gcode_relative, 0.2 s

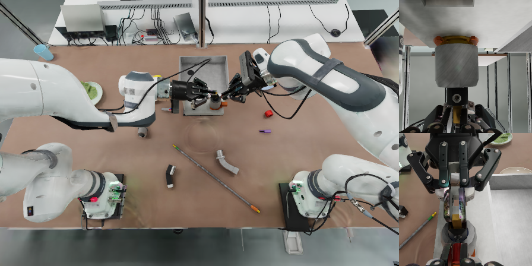R 340 -86 331, -1 69 -72, 100 2 1, 11. L 340 -34 348, 2 -98 -21, 100 2 0, 9. Camera -54 20 937, 35 1 -94, -1 -100 -1

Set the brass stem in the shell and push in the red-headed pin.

T1 G91 G1 X-0.4 Y1.6 Z0.1 A0.0 B0.0 C0.0 S0.3
T2 G91 G1 X1.2 Y-0.2 Z1.2 A-0.1 B0.0 C0.1 S0.4
